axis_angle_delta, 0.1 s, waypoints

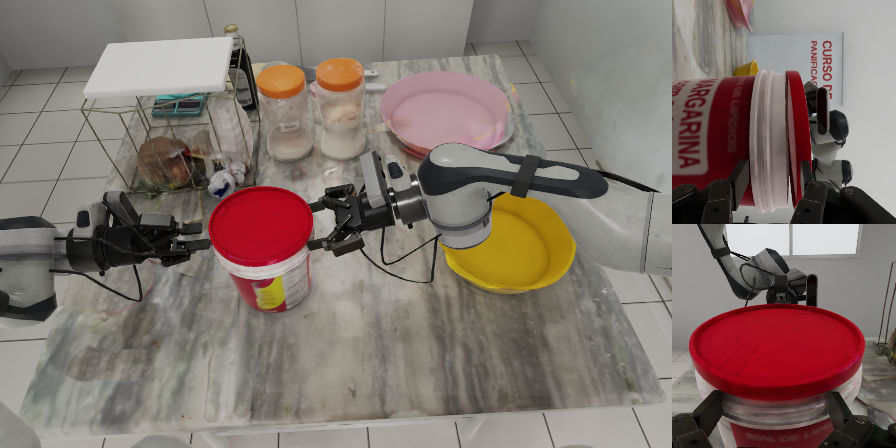R 537 107 180, -12 96 -25, 99 12 -1, 88. L 511 306 186, 14 -99 2, -2 1 100, 47. Camera -7 7 861, 63 5 -78, 3 -100 -4

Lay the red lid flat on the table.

right position: -0.1 0.3 -0.1; rotation: 0.05 -0.26 -0.96 0.7
left position: 0.0 0.5 1.8; rotation: 0.34 0.78 -0.52 1.9; gripper: 4.7
